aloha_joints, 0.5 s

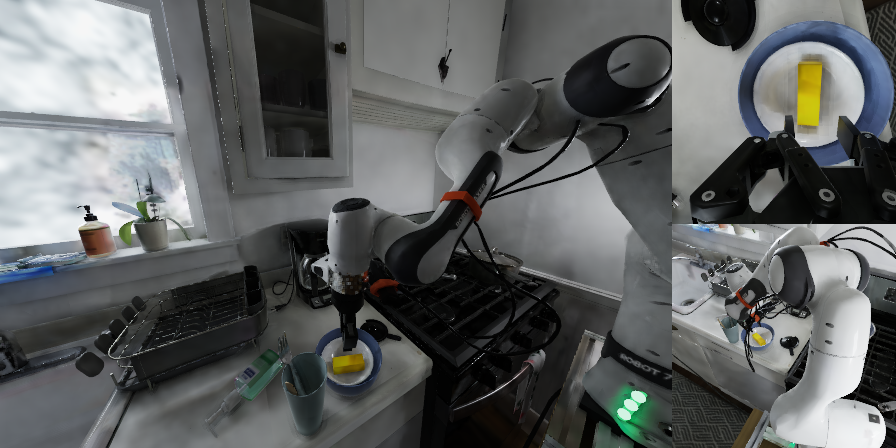R joints 19 25 35 -118 -34 138 12, 383 462 113, 14 -4 -99, -89 42 -15, 45. Camera 48 671 495, 85 -48 -22, -50 -87 -3
[0.329, 0.441, 0.603, -2.058, -0.598, 2.409, 0.217, 0.51]

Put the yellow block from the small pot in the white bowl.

[0.272, 0.251, 0.668, -2.164, -0.468, 2.354, 0.128, 0.51]
